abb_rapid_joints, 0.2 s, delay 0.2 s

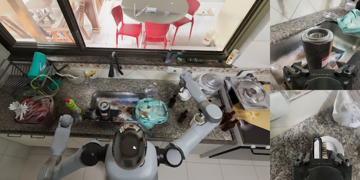R joints -150 -43 103 66 154 -34 64, 659 -455 124, 30 -25 -92, -55 -83 4, 41. L joints 109 -38 -66 -108 -32 24 56, 389 337 68, 54 -61 -59, -72 -69 6, 101. Camera -121 -31 1287, 53 3 -85, 5 -100 -1
T_ROB_R: MoveAbsJ [-149.7,-42.6,103.0,66.5,154.4,-33.6,64.4], vmax, fine, tool0;
T_ROB_R: g_MoveTo 41.1;
T_ROB_L: MoveAbsJ [108.7,-38.1,-65.5,-107.6,-32.3,23.8,56.0], vmax, fine, tool0;
T_ROB_L: g_MoveTo 101.2;

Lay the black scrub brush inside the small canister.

T_ROB_R: MoveAbsJ [-149.4,-39.2,103.0,67.6,152.8,-34.9,61.9], vmax, fine, tool0;
T_ROB_R: g_MoveTo 21.1;
T_ROB_L: g_MoveTo 101.8;
